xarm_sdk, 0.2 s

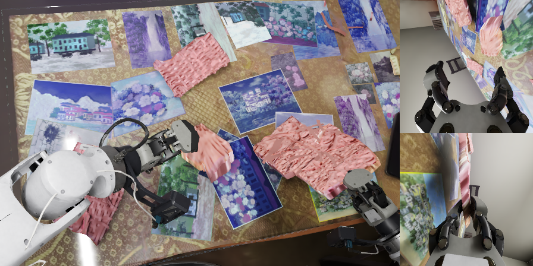R 305 -294 81, 86 48 -20, 17 9 98, 17. L 351 94 149, 38 -78 -51, -22 46 -86, 103. Camera 155 185 853, 30 -18 -94, -4 -98 18
right.set_servo_cartesian([304.6, -294.2, 80.9, 101.3, -0.2, 119.2])
right.set_gripper_position(120)
left.set_servo_cartesian([350.6, 94.3, 149.5, -120.4, 0.1, -154.2])
left.set_gripper_position(727)

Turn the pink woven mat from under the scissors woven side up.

right.set_servo_cartesian([305.8, -294.4, 75.5, 101.2, -0.2, 119.1])
right.set_gripper_position(0)
left.set_servo_cartesian([350.3, 94.4, 149.3, -120.4, 0.1, -154.3])
left.set_gripper_position(732)
